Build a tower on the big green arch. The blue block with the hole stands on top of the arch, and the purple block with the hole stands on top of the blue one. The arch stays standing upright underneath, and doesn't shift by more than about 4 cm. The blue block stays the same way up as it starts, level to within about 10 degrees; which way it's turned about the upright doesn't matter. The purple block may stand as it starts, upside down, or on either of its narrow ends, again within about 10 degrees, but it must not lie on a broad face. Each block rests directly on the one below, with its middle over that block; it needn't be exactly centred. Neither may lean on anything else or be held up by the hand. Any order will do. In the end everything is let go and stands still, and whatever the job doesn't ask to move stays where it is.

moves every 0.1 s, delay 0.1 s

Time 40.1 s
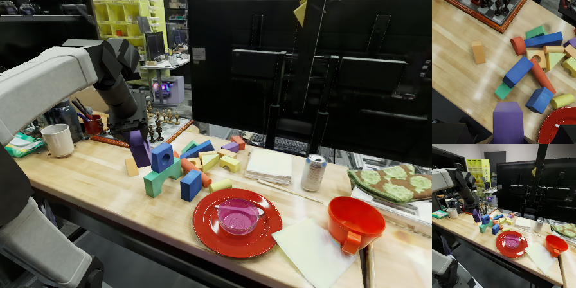C529 R451575384500581559598490515032

R512505523490533507490
R512505524492534506490
R512506524493534505490
R511507522494533504490
R510506513495526503490
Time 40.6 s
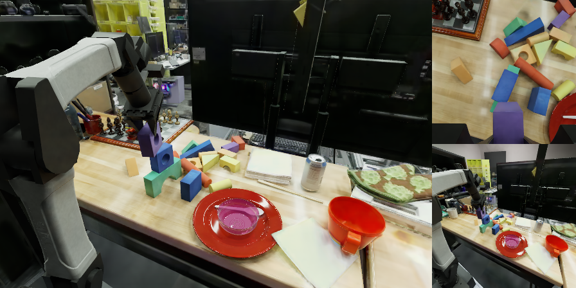C529 R454576399511586549598499481032

R509506509496523502490
R508504507497521501490
R508503509498520500490
R507504509498518500490
R506505503497514500490
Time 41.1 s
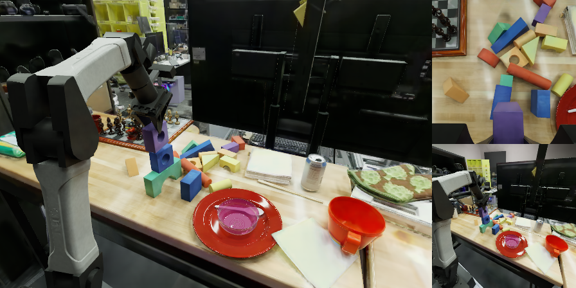C529 R455578406518587545591502460032

R507504501497511499490
R506504500497509499490
R506503502498508499490
R506504503498508499490
R506504504498507499490
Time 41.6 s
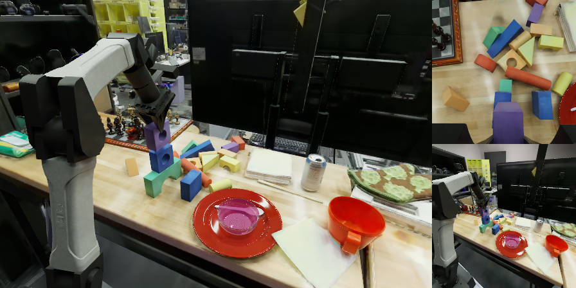C529 R456578410521587544588503452032

R506504503498507498490
R505504500498506498490
R505503497497505498490
R504503496497504498490
R504503496497504499490
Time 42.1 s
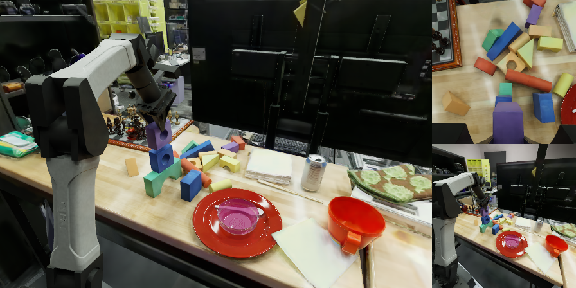C529 R457579412522587544587503450032

R504503495497504499490
R504503495497504499490
R504503496498504499490
R503502497498503499490
R502501498
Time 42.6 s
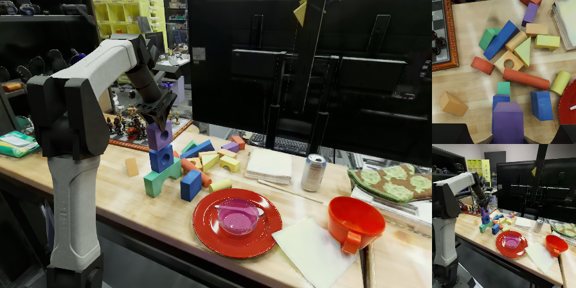C529 R457579411524588541585501448032

hold
hold
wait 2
R499501503
R498502506
R498502506
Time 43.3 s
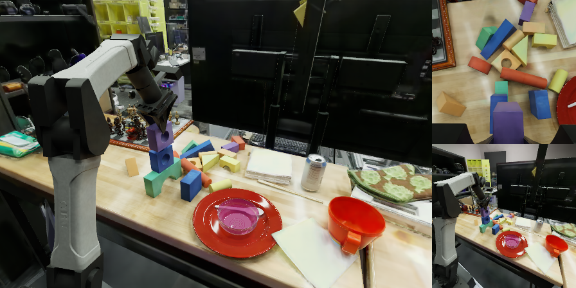C529 R458579411525588540584500446032

R497504507
R497504508
R497502507
R498503508501499500490
R498504508
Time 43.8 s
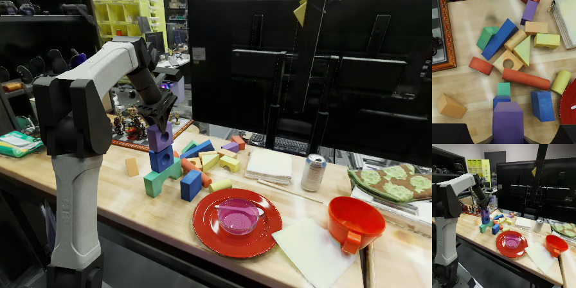C529 R457581413525589539585500447032

R498503508
R497504509500498500490
R497504510
R498503508
R498505505499499500490
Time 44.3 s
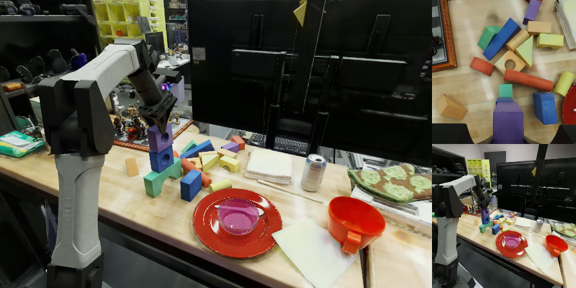C529 R457583415524589538585500447032

R498507505
R498506504
R498505503
R499504502
R499504502
R499504502
R499504502
R499504502
R499503502
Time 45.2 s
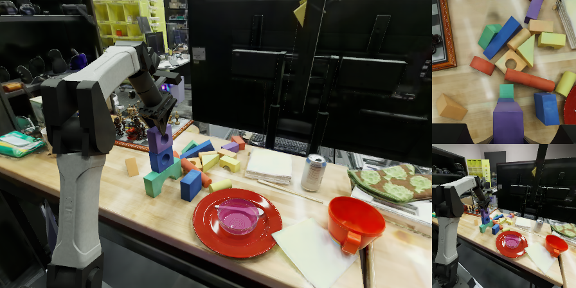C529 R456584415524589538585499448032

R499502502
hold
hold
hold
R500500500500500500540
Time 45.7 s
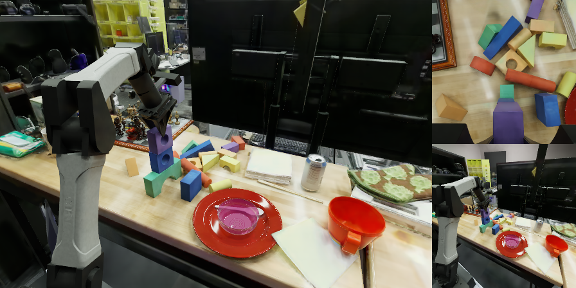C529 R456585416524589538585499448032

R500499500500500500540
R500499500500500500540
R500498500500500500520
R498495497501499500500
R497491495
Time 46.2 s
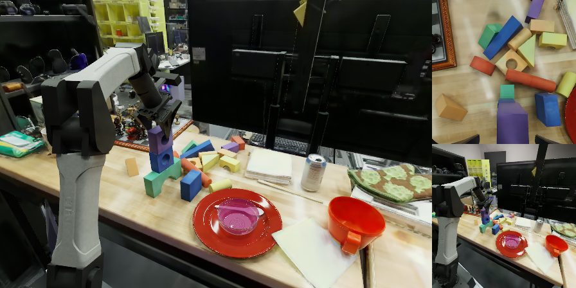C529 R456585416524589538585499448075

R493482489503498500500
R490472484506497499500
R485458475510496499500
R481444470514496499500
R484444474515496499500
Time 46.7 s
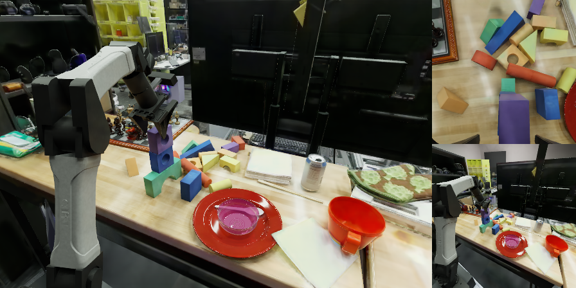C529 R453582411523589539587499450075

R487452478513497499500
R493472485507498500500
R496488491503499500500
R498495494
R499495494
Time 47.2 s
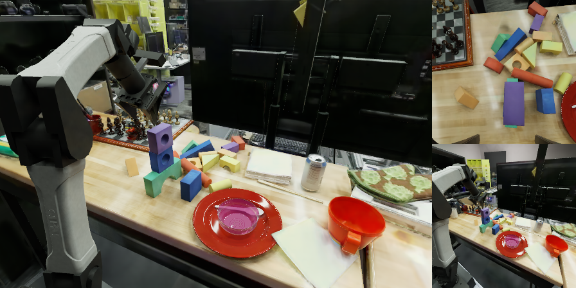C529 R449570406523583550588504453075

R499492495
R499491495
R499491495
R499491496
R499493497
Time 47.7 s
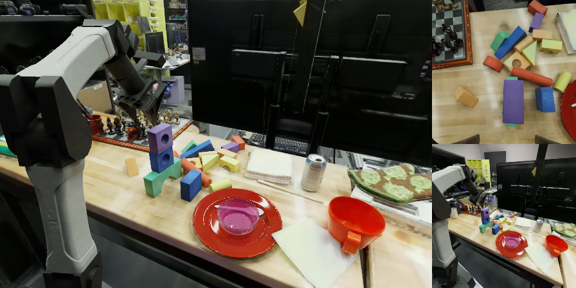C529 R449570405523583550588504453075

R500497499
hold
hold
hold
hold
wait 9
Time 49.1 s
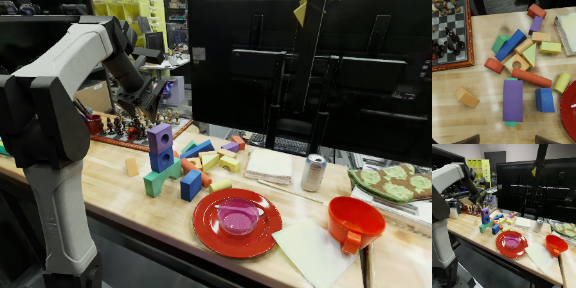C529 R449568405523582552588505453075

done
